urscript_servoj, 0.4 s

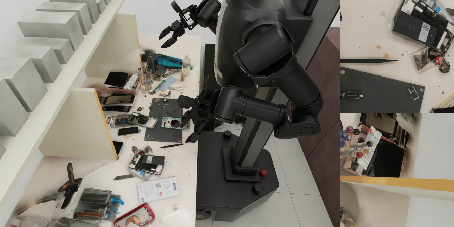R joints 19 -7 -29 -152 17 71 60, 376 -346 253, 78 20 -59, 25 -97 0, 92. L joints 43 4 -9 -148 46 61 58, 212 171 81, 46 13 -88, 27 -96 0, 88. Camera 223 791 886, 5 -68 -73, -100 -8 0
servoj([0.3261, -0.1303, -0.5066, -2.6573, 0.2969, 1.2313, 1.0392]) # right
rq_move(0) # right
servoj([0.7582, 0.0691, -0.1488, -2.5902, 0.7989, 1.0579, 1.0052]) # left
rq_move(12) # left

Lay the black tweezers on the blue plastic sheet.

servoj([0.6013, 0.1306, -0.1481, -2.4082, 0.8941, 0.9824, 1.0439]) # left
rq_move(184) # left
